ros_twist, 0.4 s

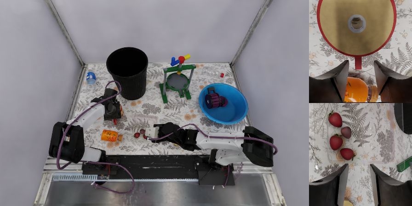R 159 8 111, 43 73 -54, 85 -13 50, 40. L 255 256 63, 35 5 -94, 14 -99 0, 45. Camera -177 8 961, 51 1 -86, 1 -100 -1

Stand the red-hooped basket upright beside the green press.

right_twist: {linear: {x: -0.003, y: -0.019, z: 0.021}, angular: {x: 0.01, y: 0.00, z: 0.01}}
right_gripper: {position: 0.040}
left_twist: {linear: {x: 0.001, y: -0.001, z: -0.012}, angular: {x: 0.00, y: 0.00, z: 0.00}}
left_gripper: {position: 0.045}
